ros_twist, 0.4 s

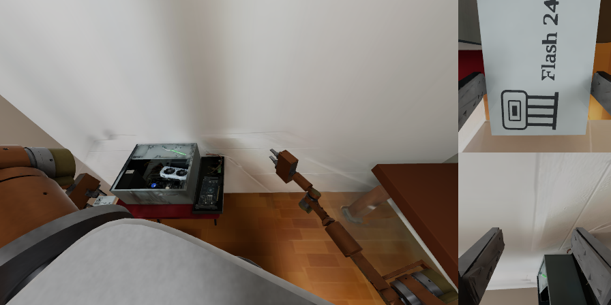R 705 40 277, 64 76 -10, -4 -10 -99, 44. L 163 815 167, 8 -19 -98, -93 -37 0, 68. Base. Head 23 49. Camera 114 22 919, 60 28 -75, 38 -92 -4

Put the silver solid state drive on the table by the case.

right_twist: {linear: {x: 0.000, y: 0.000, z: 0.000}, angular: {x: 0.00, y: 0.00, z: 0.00}}
right_gripper: {position: 0.044}
left_twist: {linear: {x: 0.003, y: 0.000, z: -0.057}, angular: {x: 0.00, y: 0.00, z: 0.00}}
left_gripper: {position: 0.062}
cmd_vel: {linear: {x: 0.000, y: 0.000}, angular: {z: 0.000}}
head: {pan: 0.00, tilt: 0.00}
